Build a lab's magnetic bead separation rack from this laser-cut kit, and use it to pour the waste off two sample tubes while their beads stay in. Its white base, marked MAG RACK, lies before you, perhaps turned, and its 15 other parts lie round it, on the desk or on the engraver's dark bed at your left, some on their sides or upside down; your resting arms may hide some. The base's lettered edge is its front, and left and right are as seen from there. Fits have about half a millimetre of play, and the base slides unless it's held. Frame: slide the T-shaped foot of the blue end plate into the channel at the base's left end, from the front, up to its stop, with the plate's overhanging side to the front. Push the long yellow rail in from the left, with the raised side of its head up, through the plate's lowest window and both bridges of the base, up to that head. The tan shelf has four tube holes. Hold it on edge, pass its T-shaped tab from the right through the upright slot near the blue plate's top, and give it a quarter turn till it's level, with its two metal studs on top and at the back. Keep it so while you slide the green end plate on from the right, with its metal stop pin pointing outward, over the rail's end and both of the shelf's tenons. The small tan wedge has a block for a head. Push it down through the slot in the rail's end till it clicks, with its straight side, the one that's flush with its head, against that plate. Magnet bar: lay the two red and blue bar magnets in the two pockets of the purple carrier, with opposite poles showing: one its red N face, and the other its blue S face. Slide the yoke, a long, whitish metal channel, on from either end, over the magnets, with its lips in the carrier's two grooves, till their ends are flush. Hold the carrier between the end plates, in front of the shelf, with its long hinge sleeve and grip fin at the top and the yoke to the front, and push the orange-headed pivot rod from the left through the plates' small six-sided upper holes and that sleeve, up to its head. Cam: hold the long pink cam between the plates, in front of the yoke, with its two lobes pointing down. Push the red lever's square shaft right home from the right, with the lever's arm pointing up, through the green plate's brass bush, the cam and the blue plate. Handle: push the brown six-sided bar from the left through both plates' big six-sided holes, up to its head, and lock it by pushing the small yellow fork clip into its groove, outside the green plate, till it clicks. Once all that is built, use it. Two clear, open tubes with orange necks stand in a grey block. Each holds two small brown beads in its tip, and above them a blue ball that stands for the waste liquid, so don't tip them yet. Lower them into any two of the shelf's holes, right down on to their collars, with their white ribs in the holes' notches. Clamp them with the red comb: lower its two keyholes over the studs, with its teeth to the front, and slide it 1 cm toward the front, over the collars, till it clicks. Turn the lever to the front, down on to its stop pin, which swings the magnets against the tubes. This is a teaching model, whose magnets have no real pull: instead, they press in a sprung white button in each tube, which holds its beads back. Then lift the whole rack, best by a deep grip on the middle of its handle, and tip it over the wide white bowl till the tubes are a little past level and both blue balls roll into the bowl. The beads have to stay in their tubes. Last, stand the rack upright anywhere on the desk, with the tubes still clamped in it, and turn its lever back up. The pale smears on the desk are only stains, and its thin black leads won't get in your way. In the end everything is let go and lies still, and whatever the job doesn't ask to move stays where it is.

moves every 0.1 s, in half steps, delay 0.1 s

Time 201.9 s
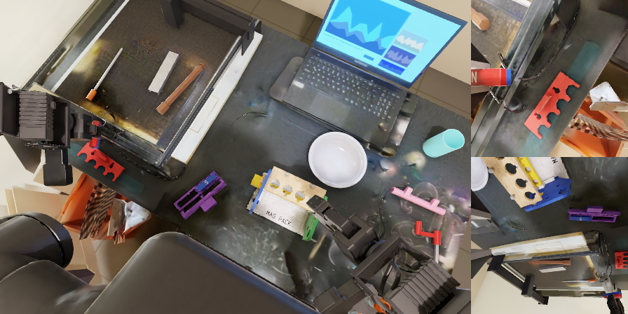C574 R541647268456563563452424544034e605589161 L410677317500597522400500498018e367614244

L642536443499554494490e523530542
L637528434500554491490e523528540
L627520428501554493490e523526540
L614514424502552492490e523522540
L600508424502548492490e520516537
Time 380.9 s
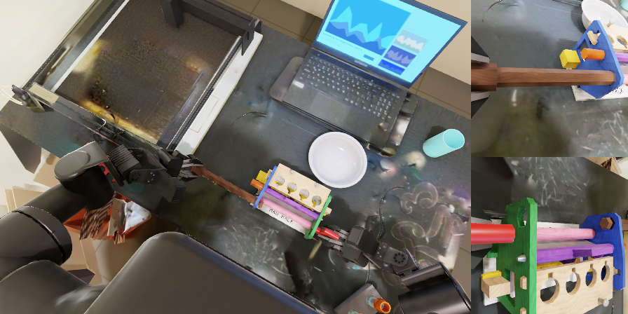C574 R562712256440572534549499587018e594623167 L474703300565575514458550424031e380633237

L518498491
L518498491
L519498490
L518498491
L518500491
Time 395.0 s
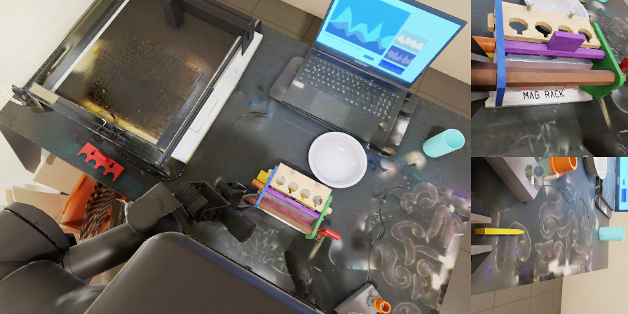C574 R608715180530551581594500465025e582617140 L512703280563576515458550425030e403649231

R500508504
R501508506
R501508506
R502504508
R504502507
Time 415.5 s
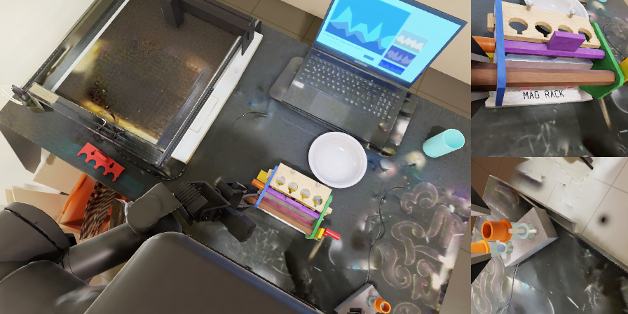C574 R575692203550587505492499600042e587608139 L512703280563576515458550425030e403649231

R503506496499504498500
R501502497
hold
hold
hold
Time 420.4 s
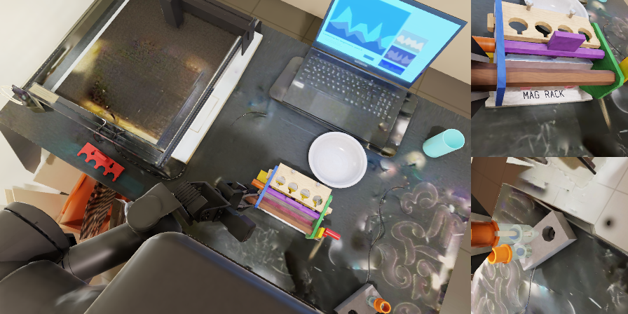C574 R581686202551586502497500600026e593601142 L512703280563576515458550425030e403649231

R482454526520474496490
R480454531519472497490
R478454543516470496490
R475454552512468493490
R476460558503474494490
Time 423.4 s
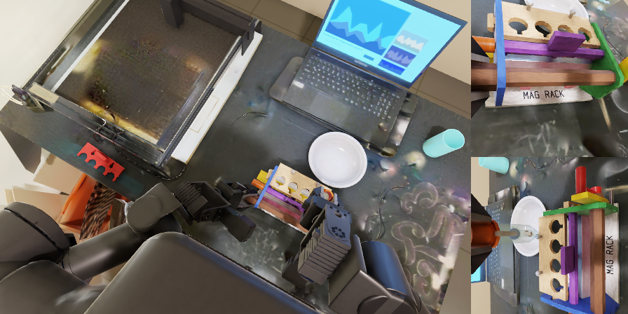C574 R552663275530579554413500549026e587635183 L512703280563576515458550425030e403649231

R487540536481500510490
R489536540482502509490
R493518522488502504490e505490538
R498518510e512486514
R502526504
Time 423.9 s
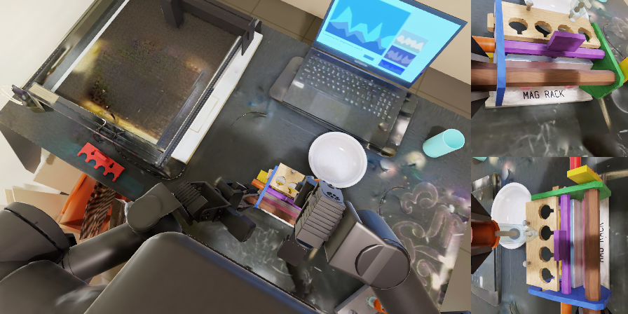C574 R549671283524587544413500549026e584636195 L512703280563576515458550425030e403649231

R502530499
R501524497
R501520497
R499518498
R499514498e508494498
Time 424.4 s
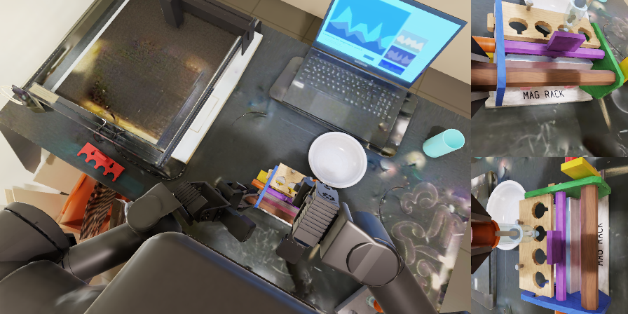C574 R549676283525586544413500549026e585636194 L512703280563576515458550425030e403649231

R500512500e509492500
R503510501
R503510501
R502510499
R499506498
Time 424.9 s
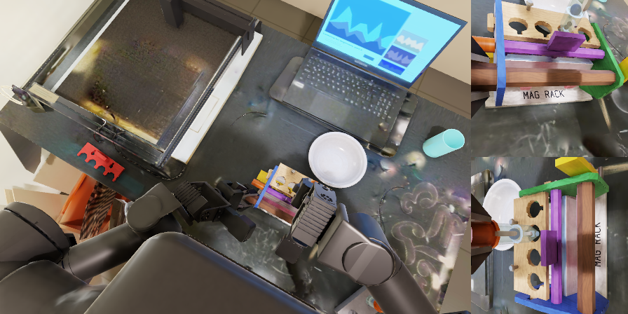C574 R549679283525586544413500549026e585635194 L512703280563576515458550425030e403649231

hold
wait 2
R502502499503500501490
R504504498504498503490
R503506496
R502506499
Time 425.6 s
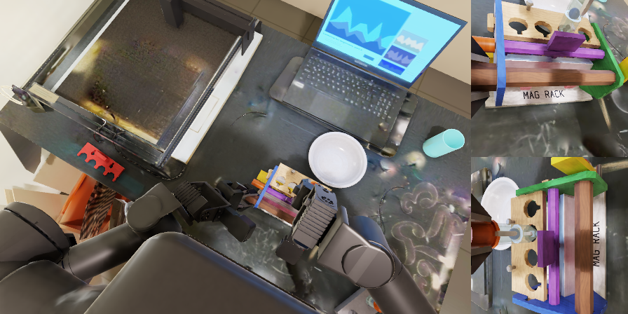C574 R550680283524586545412499548026e586635192 L512703280563576515458550425030e403649231

R499508498
R499512498
R500512500
R500510500
R500508500
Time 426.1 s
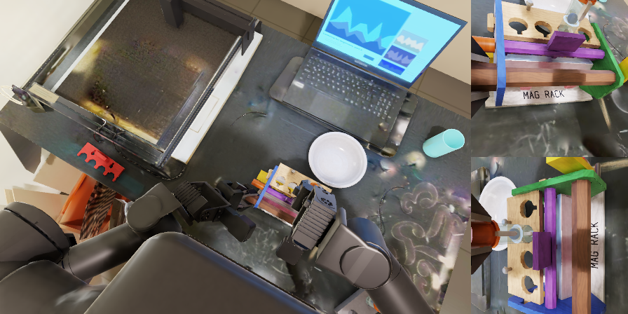C574 R550682283524586545412499548026e586635191 L512703280563576515458550425030e403649231

R500510500
R500512500
R500512500
R500510500
R500508500
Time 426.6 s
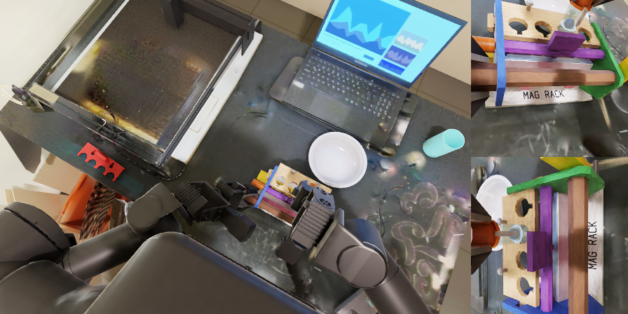C574 R550685283524586545412499548026e585636191 L512703280563576515458550425030e403649231

R500508500
R500510500
R500512500
R500512500
R500512500
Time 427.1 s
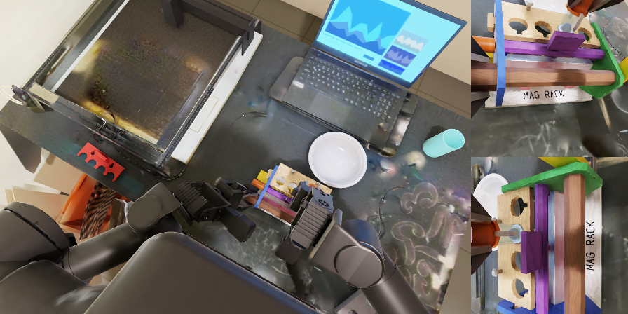C574 R550687283524586545412499548026e585636191 L512703280563576515458550425030e403649231

R500508500
R500508500
R500510500
R500512500
R500510500
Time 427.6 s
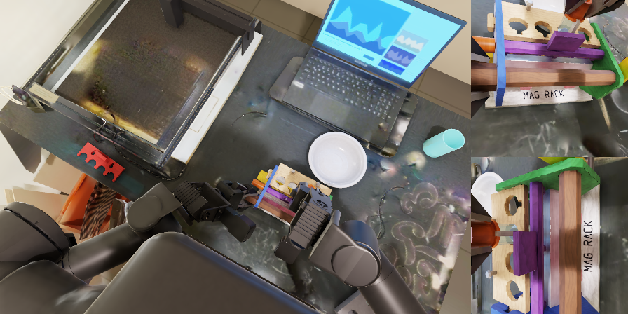C574 R550689283524586545412499548026e584637190 L512703280563576515458550425030e403649231

R500510500
R500508500
R500508500
R500510500
R500512500
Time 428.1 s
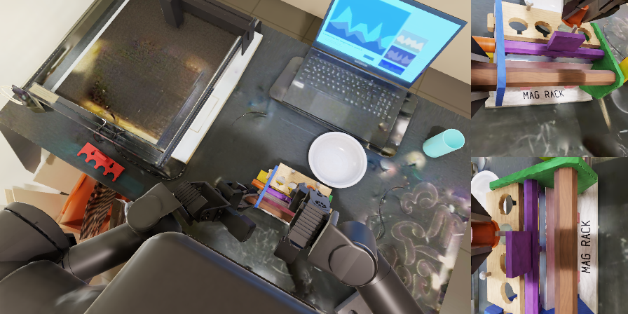C574 R550692283523586545412499548026e584637190 L512703280563576515458550425030e403649231

R500512500
R500512500
R500508500
R500508500
R500510500
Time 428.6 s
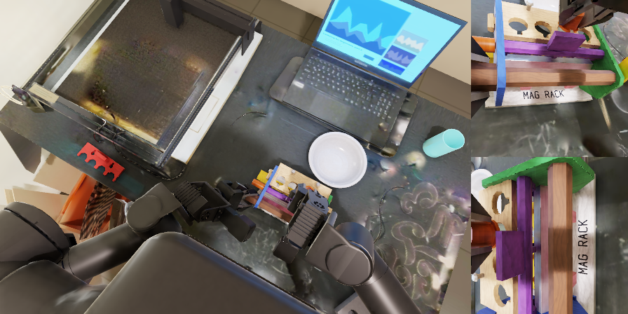C574 R550694283524586545412499548026e583637190 L512703280563576515458550425030e403649231

R500510500
R500510500
R500512500
R500510500
R500500500
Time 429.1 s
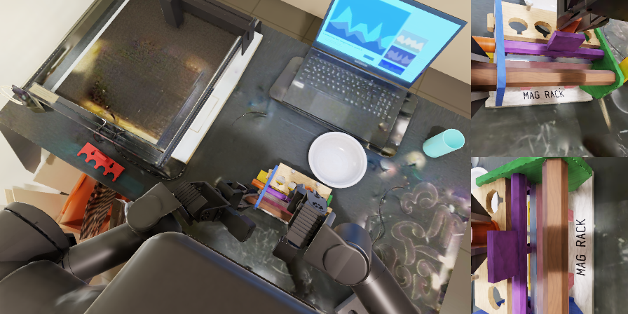C574 R549696283524586545412499548026e583638190 L512703280563576515458550424030e403649231

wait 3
R500502500500500500517
R500502500500500500517
R500500500500500500514
hold
hold
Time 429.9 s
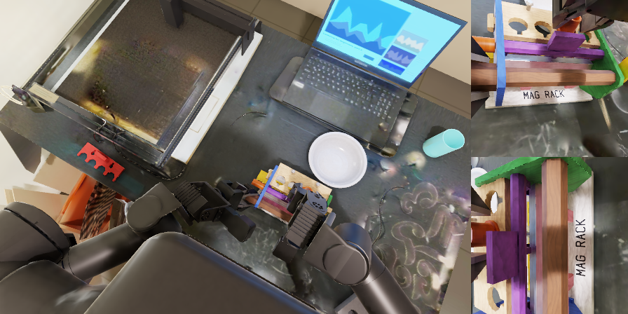C574 R550696283524586545412499548041e583638190 L512703280563576515458550424030e403649231

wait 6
R491468482
R482438466
R488408477487494500500
R498392492472490499500
R508420519489494497500
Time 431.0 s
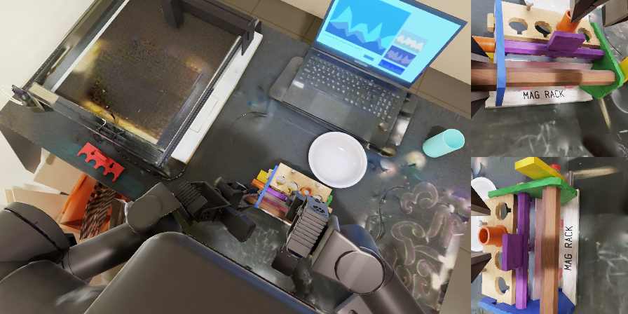C574 R546683276522590536411503546041e585636190 L512703280563576515458550424030e403649231

R506468520
hold
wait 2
R516506492497500499500e507494492
R554518465488498499500e523480467
R601526430479496502500e544460438
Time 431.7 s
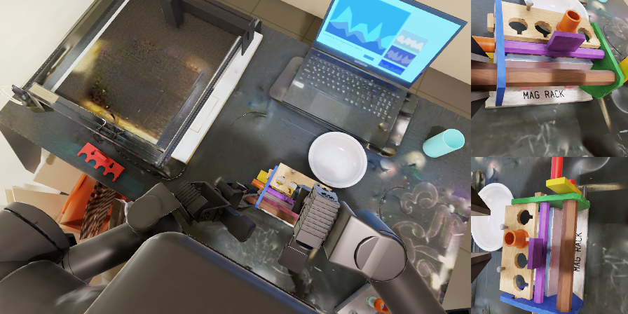C574 R549677277522592534410506543041e588632194 L512703280563576515458550424030e403649231

R638524402471496504500e557438415
R650506382470496507500e557420406
R640480376472496511500e550408407
R620460384476498510500e539406420
R590454409484498508500e526418439
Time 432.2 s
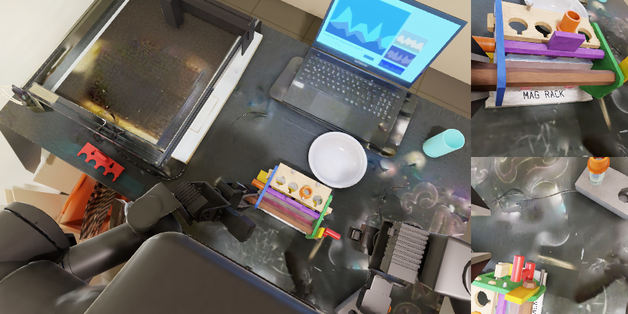C574 R577679253512598514407507535041e599617176 L512703280563576515458550424030e403649231

R554466444491498505500e513446461
R524488476e505476484
R506500494
hold
hold
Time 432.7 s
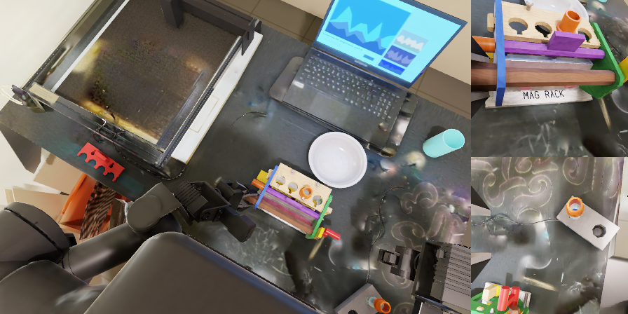C574 R589672240508599506406505533041e603606167 L512703280563576515458550425030e403649231

hold
R506514486495504503500e500500496
R516550449483510511500e496502488
R524586404468518521500e492508481
R525598373460524523500e491510478
R517586371462522522500e491508480
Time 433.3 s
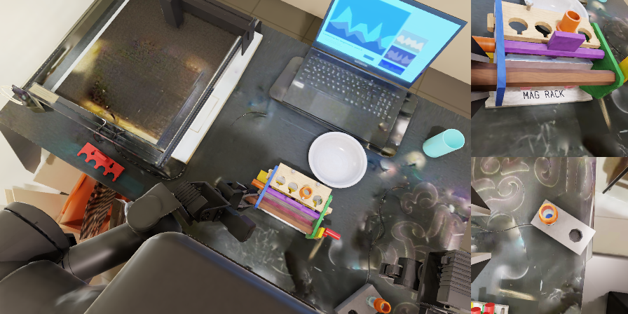C574 R592683228498600492409501541041e602606165 L512703280563576515458550425030e403649231

R508556405474516516500e492506486
R502524456488508507500e496502493
R501506488
hold
hold
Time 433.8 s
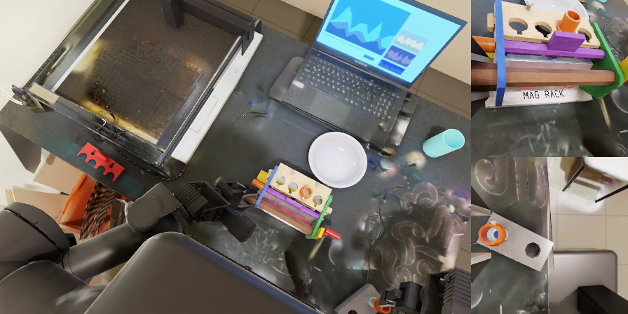C574 R594693212487597477413500549041e601607163 L512703280563576515458550425030e403649231

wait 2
R496508497500494500500
R494514497501488502500
R495510498501492502500
R497512499
R499516498
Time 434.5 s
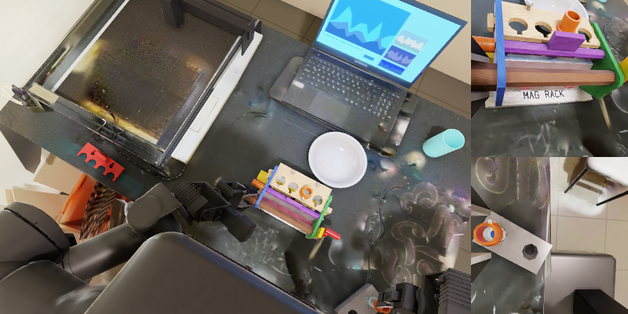C574 R593695212488597477410500544041e601609164 L512703280563576515458550425030e403649231

R495518496
R497518495
R497516495
R496512497e504494503
R496510497e506490503
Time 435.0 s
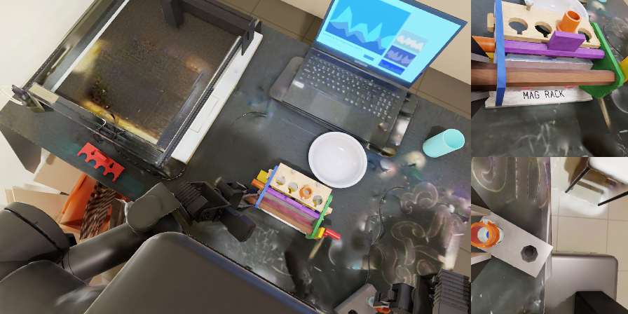C574 R593699211489597477410500544041e600611164 L512703280563576515458550425030e403649231

R501506497
R499508498
R499508498
R497506499500500500460
R499504498500500500460
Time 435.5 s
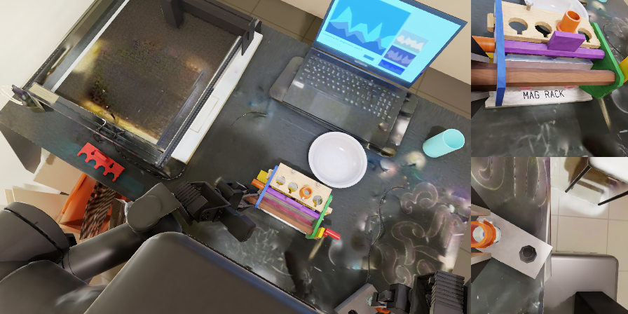C574 R593701211488597477410500544035e600610164 L512703280563576515458550425030e403649231

R499502498500500500472
R499502498500502500475
R499502498500502500475
R499502498500500500475
hold
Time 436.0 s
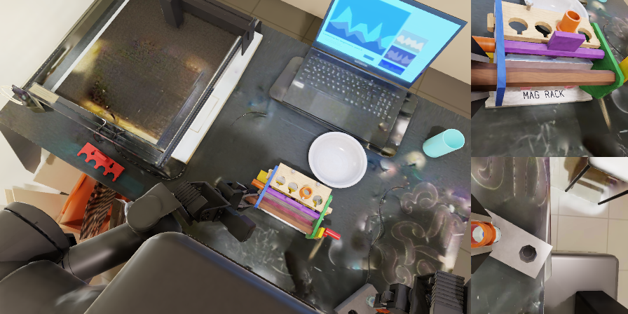C574 R593701211488597477410499544026e600610164 L512703280563576515458550425030e403649231

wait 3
R499494498
R499486498
R499474498
R500468500
R503460501
R503454501
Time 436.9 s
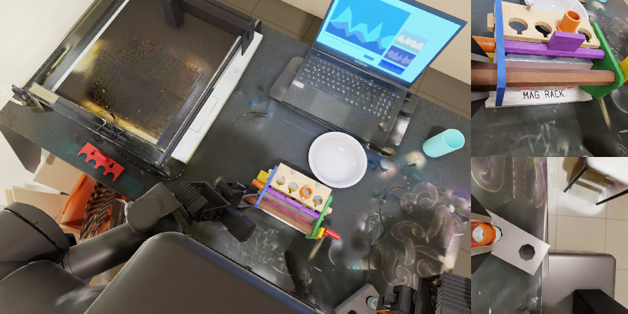C574 R592695210488597477410499544026e601607163 L512703280563576515458550425030e403649231

R503448501
R501444502
R492434520500514500490
R481426537500530500490
R477434546501536497490
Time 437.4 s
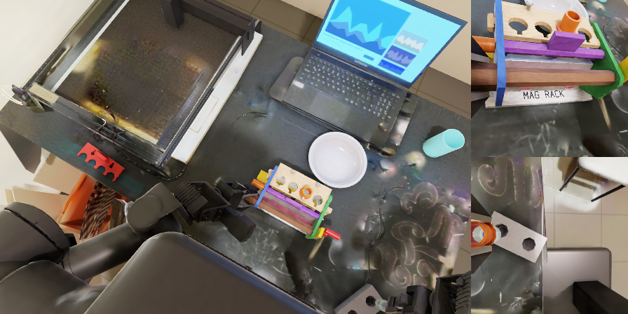C574 R591680213485596478414499551026e603598161 L512703280563576515458550425030e403649231

R474446550501534497490
R472456553500534500490
R473462555502534499490
R468466555502534499490
R468468555502534499490
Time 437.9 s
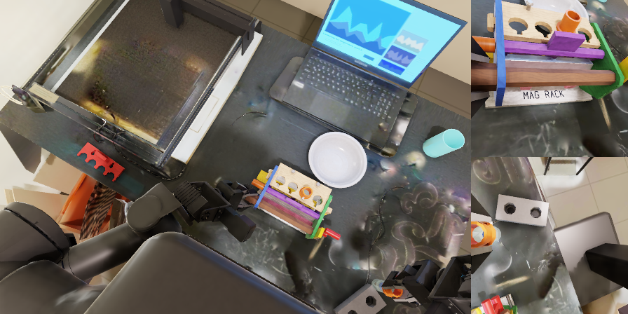C574 R584668226480596483436500577026e604594160 L512703280563576515458550425030e403649231

R467472558502534499490
R467476558502534499490
R466478559503534501490
R466480559503534501490
R466484559501534502490
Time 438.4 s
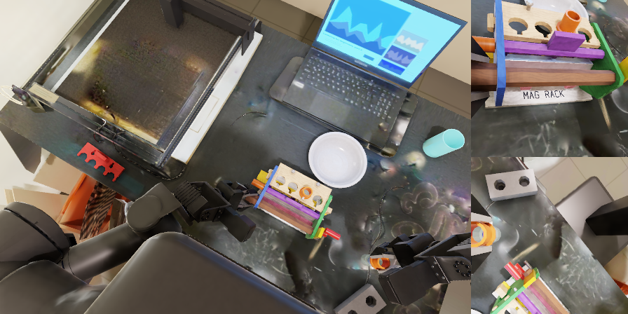C574 R576663241476597491466501594026e604599164 L512703280563576515458550425030e403649231

R466486559503534501490e501528536
R466490559502534499490e501526540
R467490558502532499490
R463494558503534501490
R463498558503534501490
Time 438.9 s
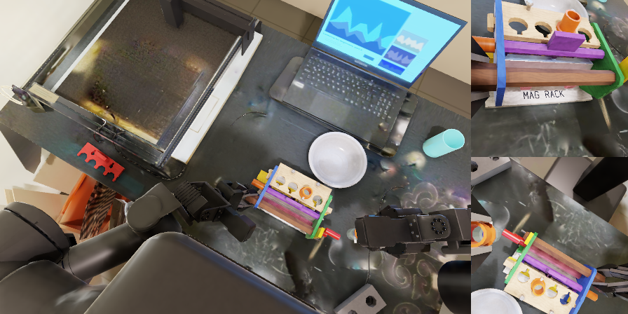C574 R569661256475597499499500600026e603608174 L512703280563576515458550425030e403649231

R462504556501532502490
R464508555500534500490e492526566
R466514555500534500490e490518566
R468518555502534499490
R471532552502532499490
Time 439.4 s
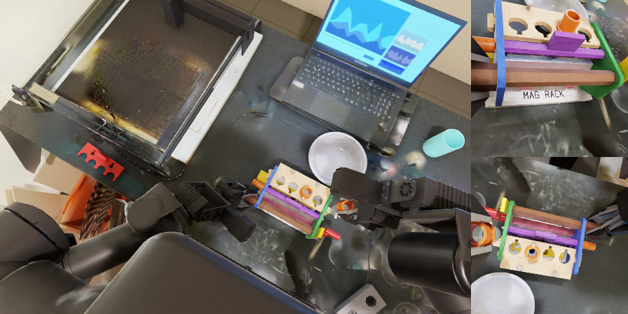C574 R562663268475597507529501596026e601616187 L512703280563576515458550425030e403649231

R474540541502528499490
R481534528500520500490
R489532513501508502490
R497534504
R499532498e497504495
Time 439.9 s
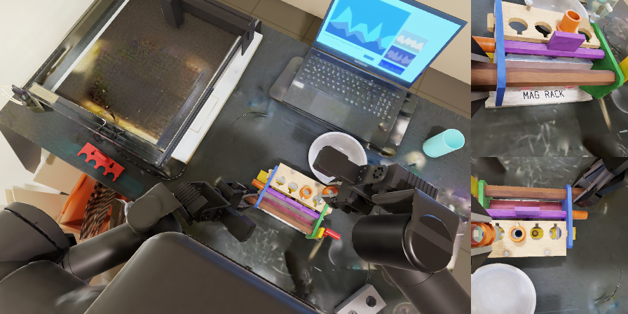C574 R557672278478597513548499588026e595623197 L512703280563576515458550425030e403649231

R499524498e499500498
R504516498
R502514499
R502514499
R500512500
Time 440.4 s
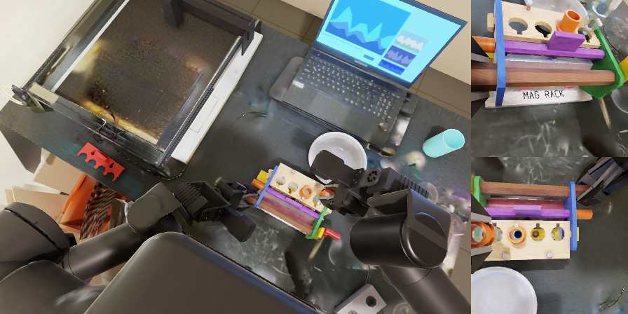C574 R557677277478597513548499588026e594625196 L512703280563576515458550425030e403649231

R500512500
R500512500
R500510500
R498506501
R500502500
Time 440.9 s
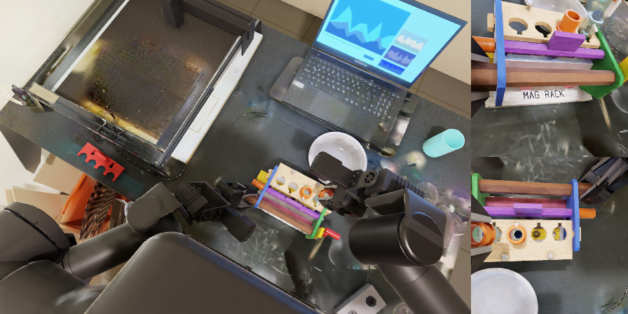C574 R557679277478597513548499588026e594625195 L512703280563576515458550425030e403649231

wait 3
R502502499499502498490
R502504499
R500506500
R501508502
R500510500
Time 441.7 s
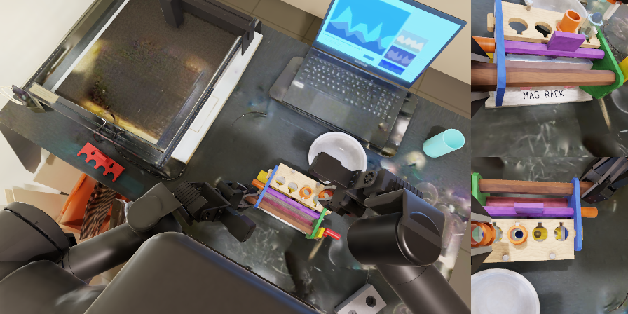C574 R557680277478597513549500587026e594626195 L512703280563576515458550425030e403649231

R499512498
R499512498
R500508500
R500510500
R500512500
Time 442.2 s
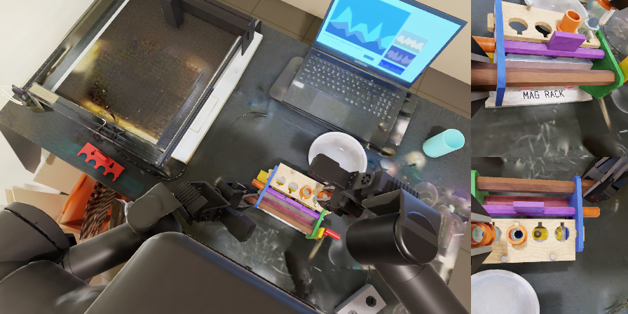C574 R557683277478597513549499587026e593627195 L512703280563576515458550425030e403649231

R500512500
R500512500
R500512500
R500510500
R500508500
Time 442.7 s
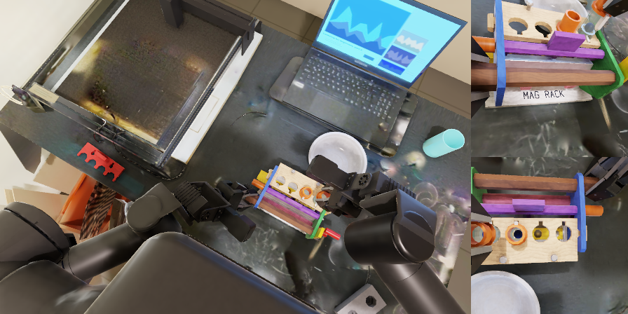C574 R557685277478597513549499587026e592628195 L512703280563576515458550425030e403649231

R500510500
R500512500
R500512500
R500510500
R500508500
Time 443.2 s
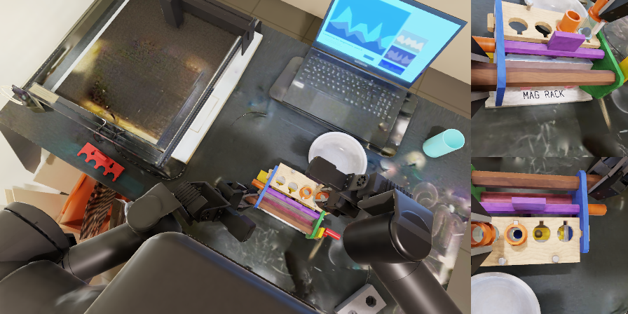C574 R557688277478597513549499587026e592628194 L512703280563576515458550425030e403649231

R500508500
R500510500
R500512500
R500512500
R500512500
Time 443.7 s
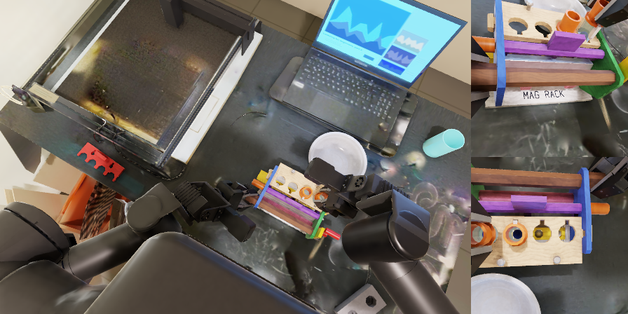C574 R557690277478597513549499587026e591629194 L512703280563576515458550425030e403649231

R500508500
R500508500
R500510500
R500512500
R500512500
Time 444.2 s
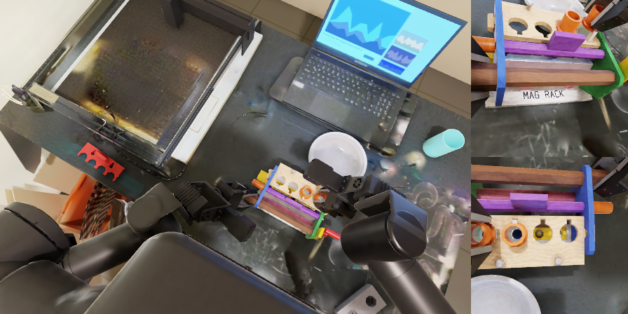C574 R557692277478597513549499587026e590630194 L512703280563576515458550425030e403649231

R499512498
R499508498
R500508500
R500510500
R500512500
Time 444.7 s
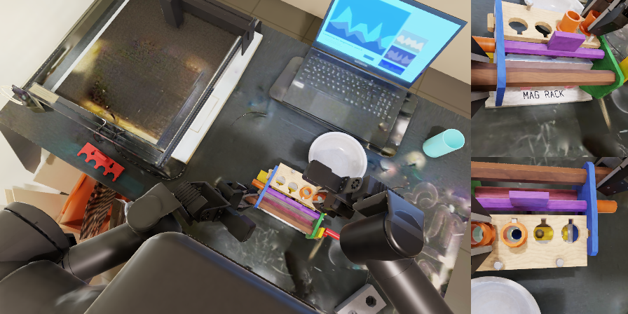C574 R557694277478597513549499587026e590631193 L512703280563576515458550425030e403649231

R500512500
R500512500
R502510499
R502506499
R502506499
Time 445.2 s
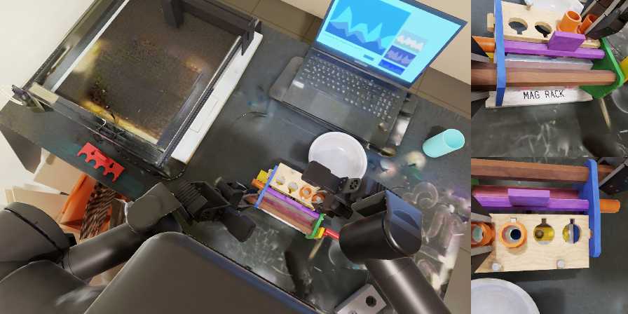C574 R557696277478597513548500587026e589631193 L512703280563576515458550425030e403649231

R502506499
R502506499
R502506499
R502506499
R500500500
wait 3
R500500500500500500517
R500500500500500500517
R500500500500500500514
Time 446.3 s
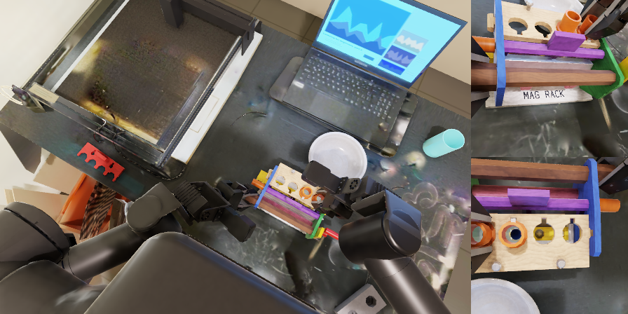C574 R557696277478597513549500587032e589631193 L512703280563576515458550425030e403649231

hold
hold
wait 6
L500500500500500500517
L500500500500500500517
L500500500500500500515
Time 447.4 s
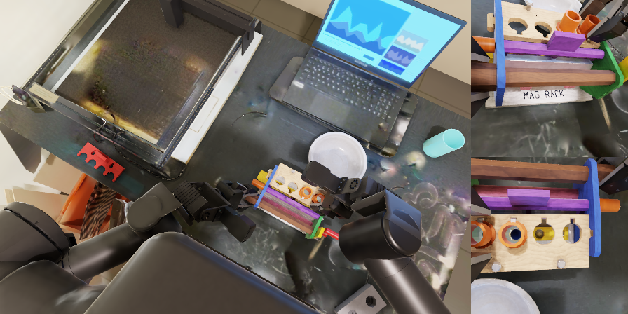C574 R557696277478597513549500587041e589631193 L512703280563576515458550425036e402649231

L500500500500500500505
hold
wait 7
L477472494
L453444489
L435430501491508509478
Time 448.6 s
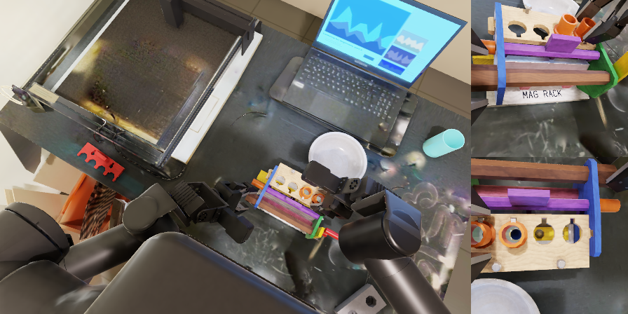C574 R557696277478597513549500587041e589631193 L510699279564576515458550425046e400648231

L428426513480518518478
L430418535483518518485
L431416541485518519500
L434416537485520519500
L433416540485518519500
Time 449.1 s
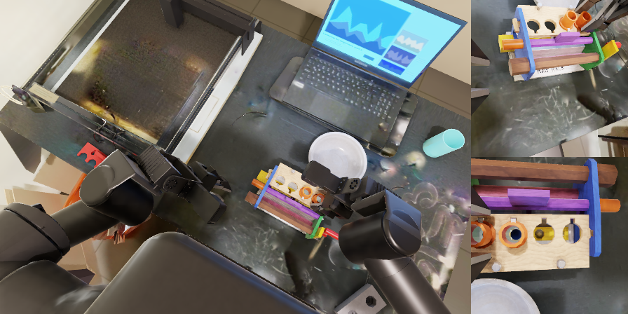C574 R557696277478597513549500587041e589631193 L492681280551585489439527426025e391642242

L433416540485518519500
L435416539485518519500
L463448533494508510500e480464569
L492482523e481474537
L497498506
